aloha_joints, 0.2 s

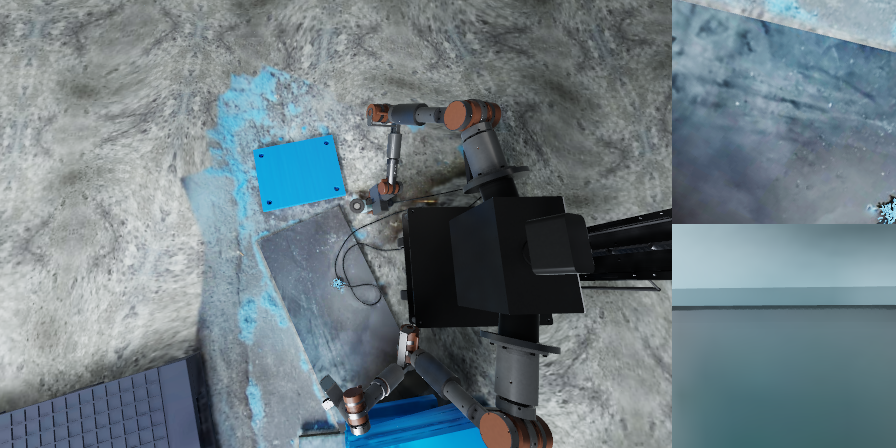R joints -68 55 2 -94 4 60 93, 245 -347 27, 34 3 -94, 10 -100 0, 72. L joints -115 -107 75 -120 23 121 -24, 467 440 360, 30 -1 -96, 58 -80 19, 72. Camera 444 62 1497, -1 -21 -98, -100 3 0
[-2.002, -1.861, 1.311, -2.089, 0.393, 2.106, -0.426, 1.00, -1.178, 0.961, 0.032, -1.640, 0.063, 1.045, 1.620, 1.00]

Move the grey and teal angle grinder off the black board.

[-2.002, -1.861, 1.311, -2.089, 0.393, 2.106, -0.426, 0.99, -1.181, 0.963, 0.034, -1.635, 0.057, 1.042, 1.623, 1.00]
